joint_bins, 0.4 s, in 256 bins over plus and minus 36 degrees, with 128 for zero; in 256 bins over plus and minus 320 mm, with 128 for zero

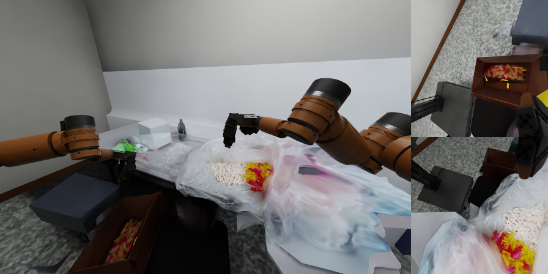R joints 0 64 43 -100 15 92 60, 655 -102 308, -6 32 -95, -91 38 18, 73, tips -94 -69 153, -121 -146 155, -95 -163 153, -37 -90 42, -19 -109 34. L joints -49 31 -160 109 -61 -93 113, 682 442 97, -35 -5 -93, 60 75 -27, 33, tips -94 75 148, -104 124 146, -66 125 145, -37 90 42, -19 109 34. Torso joints 316. Base. Camera 84 -3 570, 93 2 -38, 2 -100 0

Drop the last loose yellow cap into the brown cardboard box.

128 128 128 128 128 128 128 123 128 128 128 128 128 128 128 128 128 128 128 128 128 128 128 128 124 127 129 124 124 130 54 128 128 128 128 128 128 128 128 128 128 128 128 128 128 128 128 128 128 128
